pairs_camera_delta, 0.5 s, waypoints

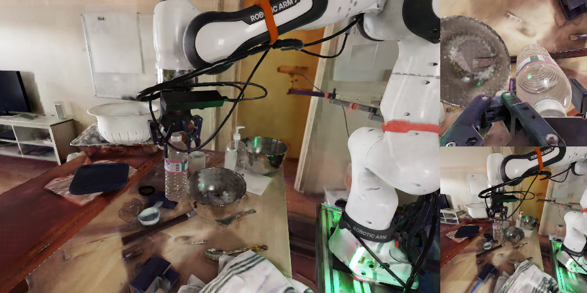R -117 16 576, -6 91 42, -85 17 -50, 61. Camera 522, 4 -92 -38

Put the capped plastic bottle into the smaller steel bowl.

position x=+87 y=-36 z=+64 rotation rx=+1.6 ry=+0.7 rz=-0.4 grip=-40
